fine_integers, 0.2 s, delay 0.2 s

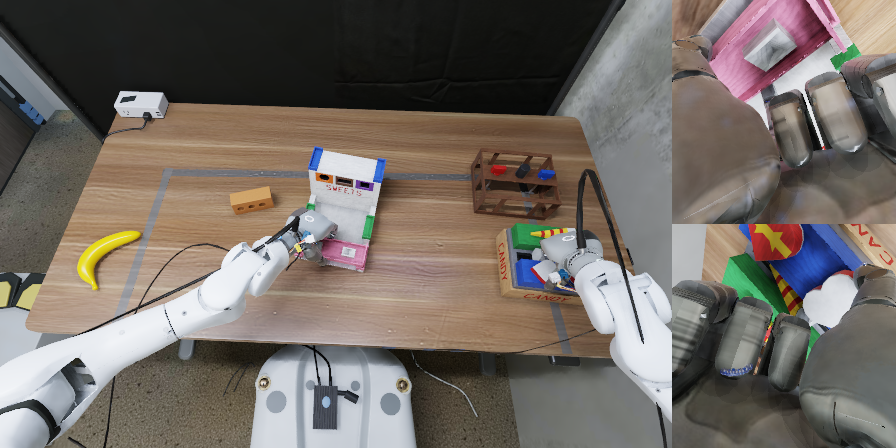R 426 -468 118, -15 -47 -87, -96 27 1, 52, tips -68 -135 231, -66 -199 232, -28 -145 132, -7 -147 129, 13 -153 122. L 513 26 30, 1 0 -100, 98 -21 1, 52, tips -72 138 220, -74 203 220, -33 152 123, -12 153 120, 8 159 113. Camera 157 1 848, 46 0 -89, 1 -100 0
42648,-46763,11796,16290,-21440,4124,5192,-6812,-13490,23099,-6615,-19928,23178,-2817,-14521,13176,-717,-14681,12910,1256,-15293,12210,51343,2566,2995,24404,19709,119,5201,-7156,13785,21958,-7405,20333,22013,-3263,15177,12252,-1159,15325,12017,834,15948,11316

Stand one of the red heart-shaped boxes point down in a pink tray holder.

42703,-46810,11669,16259,-21559,4101,3792,-6812,-13490,23100,-6615,-19928,23178,-2817,-14520,13177,-716,-14681,12910,1256,-15293,12210,51378,2686,2348,24440,19732,55,3773,-7163,13765,21959,-7407,20339,22013,-3263,15177,12252,-1159,15325,12016,834,15948,11316
